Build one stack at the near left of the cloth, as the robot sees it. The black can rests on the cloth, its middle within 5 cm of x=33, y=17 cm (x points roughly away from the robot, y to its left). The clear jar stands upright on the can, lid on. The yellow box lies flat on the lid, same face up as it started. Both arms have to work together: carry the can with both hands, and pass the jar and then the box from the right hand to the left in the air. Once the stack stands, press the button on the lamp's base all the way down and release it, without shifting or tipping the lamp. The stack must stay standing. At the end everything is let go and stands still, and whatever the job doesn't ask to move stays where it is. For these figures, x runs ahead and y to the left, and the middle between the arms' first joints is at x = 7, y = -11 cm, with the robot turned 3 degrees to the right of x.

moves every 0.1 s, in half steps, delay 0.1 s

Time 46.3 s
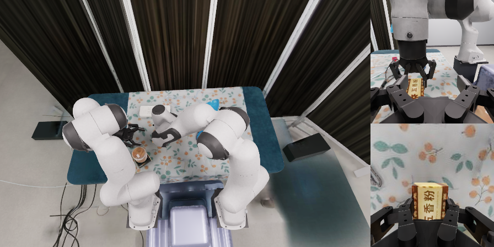C560 R465790387502600501501501400048e534655327 L437765377598517492492500400085e419656334

R505388426498516502490 L514500499
R505394428498516502490 L518502499
R490406439498514502490 L528502498
R477420450498510502490 L532502498
R471436460498508502490 L534502496
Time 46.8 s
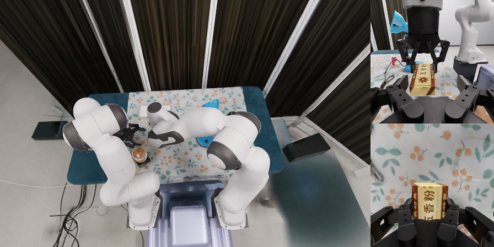C560 R462775379502600501496501400048e540650318 L438765377598517491491500400085e419656334

R468448468496508502490 L532502496
R470456474496508502490 L528502496
R479464478496506502490 L530502498
R489472481496506502490 L532502498502496504500
R495478482496506502490 L534504498502496506500
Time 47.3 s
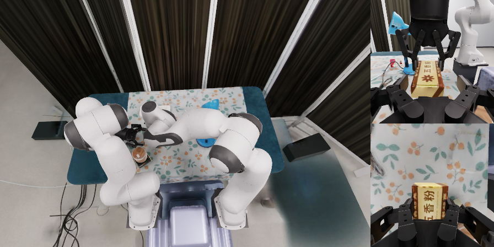C560 R458771377502600502494502400047e540649315 L442765377598515491491499400085e420656335

R497482482496506502490 L534504496502496506500
R497482482496504502490 L534502496504496506500
R497482482496504502490 L532500496504496506500
R497482484 L526500496504496506500
R501484488 L520500495504496506500
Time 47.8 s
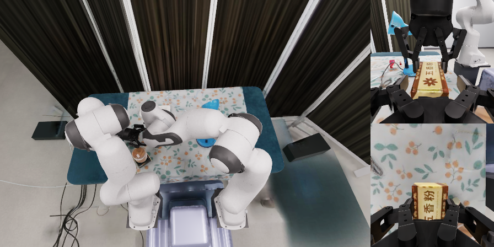C560 R457770376501600500493500400047e540649315 L446766377599514491491499400085e421656334

R502486494 L516500497502496506500
R504492498 L514500497502496506500
R506498500 L514500497502498506500
R506504500 L512500497501498508500
R506506500 L512498497502498506500
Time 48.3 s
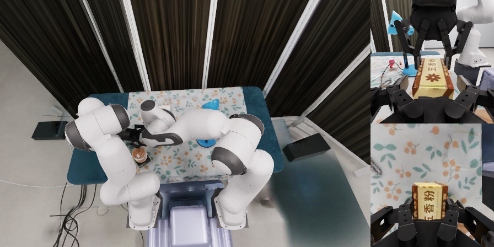C560 R457767375501600500492500400047e541648314 L447766376598516492492499400085e422655333

R504506498 L508496499
R502504498 L504496500
hold
hold
hold
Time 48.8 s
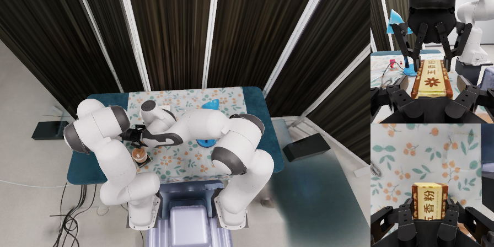C560 R458768375502600499492499400047e542648314 L448766376598518493493501400085e422653331

hold
hold
hold
hold
hold
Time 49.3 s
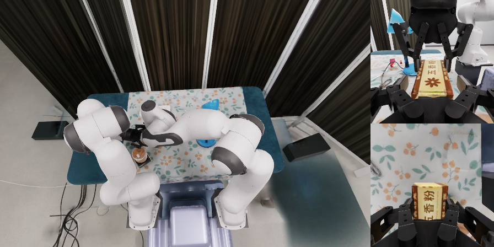C560 R458768375501600500492500400047e542648314 L448765376598518493493500400085e422653331

hold
hold
hold
hold
hold
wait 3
